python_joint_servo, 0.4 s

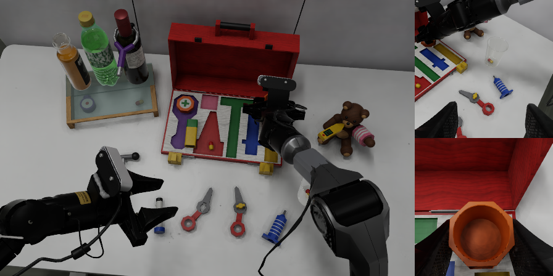R joints 25 131 -87 -64 24 80, 538 -131 52, 72 -2 -70, -3 -100 0, 44. L joints -34 55 -42 -50 35 49, 197 72 288, 37 -77 -52, -81 -54 22, 54. Camera 4 -22 954, 42 4 -91, 10 -99 0
right.servo_j([0.437, 2.279, -1.516, -1.117, 0.412, 1.403])
right.gripper.move(0.044)
left.servo_j([-0.593, 0.959, -0.724, -0.875, 0.607, 0.850])
left.gripper.move(0.054)

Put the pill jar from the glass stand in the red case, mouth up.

right.servo_j([0.435, 2.300, -1.511, -1.149, 0.401, 1.440])
right.gripper.move(0.000)
